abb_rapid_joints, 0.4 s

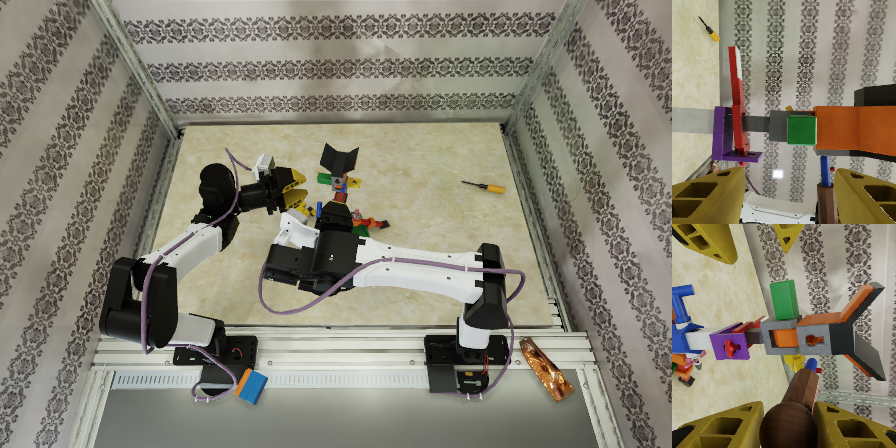R joints 80 102 101 -78 70 0, 211 6 320, 94 -9 -34, 31 -25 92, 26. L joints -10 80 40 38 63 -91, 307 86 275, 24 -97 -2, 5 -1 100, 47. Camera -173 -11 966, 49 2 -87, 0 -100 -2
T_ROB_R: MoveAbsJ [80.1,101.7,101.4,-78.1,70.3,0.3], vmax, fine, tool0;
T_ROB_R: g_MoveTo 25.9;
T_ROB_L: MoveAbsJ [-9.9,79.5,40.3,37.5,63.4,-90.8], vmax, fine, tool0;
T_ROB_L: g_MoveTo 46.9;

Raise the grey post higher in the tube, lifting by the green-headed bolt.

T_ROB_R: g_MoveTo 0.0;
T_ROB_L: MoveAbsJ [-13.6,87.3,46.8,41.7,64.2,-93.3], vmax, fine, tool0;
T_ROB_L: g_MoveTo 47.9;
